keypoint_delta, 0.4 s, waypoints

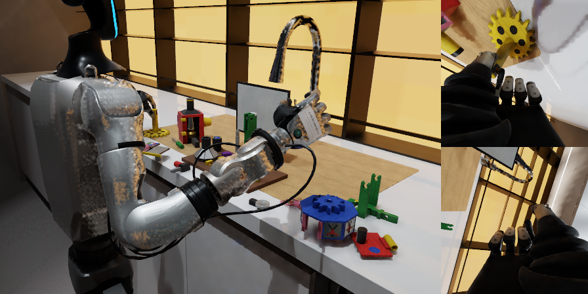R 144 142 671, 2 -26 97, -94 33 11, 24, tips -5 -76 142, -4 -116 143, 3 -82 91, 19 -84 92, 32 -91 85. L -230 312 1226, 58 81 8, -7 -5 100, 26, tips -3 82 138, -2 123 140, 6 89 85, 19 95 84, 32 100 78. Camera 378, 0 33 94, 100 0 0

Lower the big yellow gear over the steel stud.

R500500500505498500496501501t500499500i500501500 L502503499503500474499498527t501504499i501496499
